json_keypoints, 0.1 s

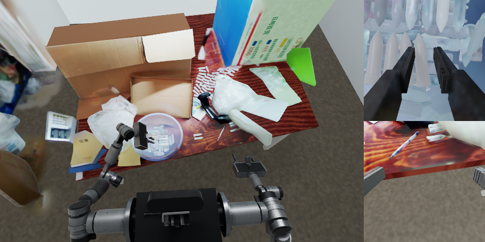R 316 -403 142, 78 0 -62, -1 -100 -1, 92. L 460 161 87, 5 -43 -90, -100 -10 -1, 20. Camera 21 -17 1291, 43 -2 -90, -5 -100 0
{"right": {"points": [222.4, -403.4, 216.8, 316.7, -347.2, 142.7, 315.9, -459.2, 141.3]}, "left": {"points": [454.0, 213.0, 194.8, 439.7, 158.9, 86.8, 479.6, 162.7, 87.0]}}

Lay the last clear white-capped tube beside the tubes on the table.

{"right": {"points": [220.2, -402.6, 215.6, 314.5, -346.3, 141.6, 313.8, -458.3, 140.3]}, "left": {"points": [452.7, 212.8, 183.5, 439.3, 158.5, 75.5, 478.7, 162.9, 75.7]}}
